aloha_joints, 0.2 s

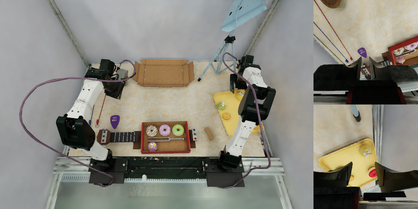R joints -16 118 97 -47 13 -11, 429 -474 84, 27 -31 -91, -17 -95 28, 74. L joints -8 90 86 -65 6 15, 330 256 189, 34 -15 -93, -42 -91 0, 24. Camera -162 0 960, 50 4 -87, 1 -100 -4
[-0.140, 1.572, 1.504, -1.134, 0.105, 0.270, 0.27, -0.278, 2.064, 1.693, -0.819, 0.230, -0.199, 0.83]

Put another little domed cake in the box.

[-0.140, 1.572, 1.504, -1.134, 0.105, 0.270, 0.27, -0.297, 2.077, 1.687, -0.760, 0.206, -0.229, 0.84]
